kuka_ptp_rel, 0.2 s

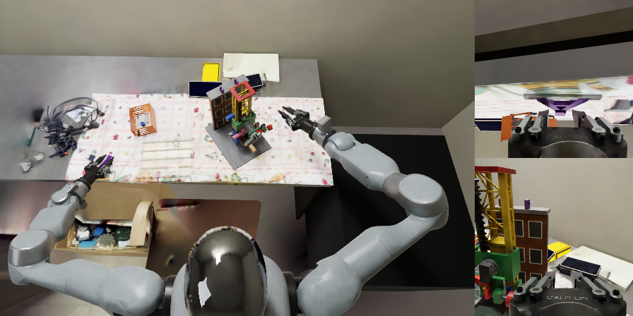R joints 47 35 -108 84 97 19 -16, 688 -214 208, 75 59 -30, 63 -78 2, 25. L joints -5 -19 84 -56 81 27 -33, 584 549 16, 88 -29 -39, 31 95 -1, 37. Camera -1 -19 1221, 43 -1 -90, -2 -100 0

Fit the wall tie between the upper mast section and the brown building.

R: GRIP(25.2)
L: PTP_REL {A1 -0.16, A2 0.18, A3 0.02, A4 -0.53, A5 0.62, A6 0.10, A7 0.80}
L: GRIP(0.0)
